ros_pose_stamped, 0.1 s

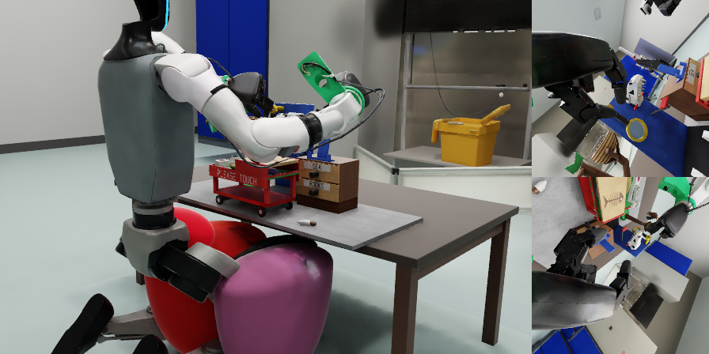R 323 -176 290, 12 90 -41, 68 22 70, 60, tips -1 50 135, -3 119 128, -42 41 60. L 398 88 242, 81 11 -57, -12 99 2, 15, tips 6 -75 127, 2 -97 123, -42 -40 59. Camera -521 -933 352, 66 72 -20, 74 -67 0
right_pose: {position: {x: 0.3226, y: -0.1764, z: 0.2903}, orientation: {x: -0.341, y: -0.768, z: -0.521, w: 0.151}}
right_gripper: {position: 0.0602}
right_thumb: {thumb_x: -0.0008, thumb_y: 0.0499, thumb_z: 0.1352}
right_index: {index_x: -0.0033, index_y: 0.1194, index_z: 0.1283}
right_middle: {middle_x: -0.0422, middle_y: 0.0413, middle_z: 0.0597}
left_pose: {position: {x: 0.3977, y: 0.0876, z: 0.2417}, orientation: {x: -0.050, y: 0.885, z: 0.035, w: 0.462}}
left_gripper: {position: 0.0148}
left_thumb: {thumb_x: 0.0058, thumb_y: -0.0751, thumb_z: 0.1273}
left_index: {index_x: 0.0023, index_y: -0.0974, index_z: 0.1232}
left_middle: {middle_x: -0.0423, middle_y: -0.0404, middle_z: 0.0590}

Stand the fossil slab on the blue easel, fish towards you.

right_pose: {position: {x: 0.3226, y: -0.1763, z: 0.2902}, orientation: {x: -0.341, y: -0.768, z: -0.521, w: 0.151}}
right_gripper: {position: 0.0654}
right_thumb: {thumb_x: -0.0005, thumb_y: 0.0507, thumb_z: 0.1352}
right_index: {index_x: -0.0031, index_y: 0.1189, index_z: 0.1282}
left_pose: {position: {x: 0.3963, y: 0.0861, z: 0.2406}, orientation: {x: -0.043, y: 0.885, z: 0.036, w: 0.463}}
left_gripper: {position: 0.0214}
left_thumb: {thumb_x: 0.0060, thumb_y: -0.0759, thumb_z: 0.1270}
left_index: {index_x: 0.0023, index_y: -0.0973, index_z: 0.1232}
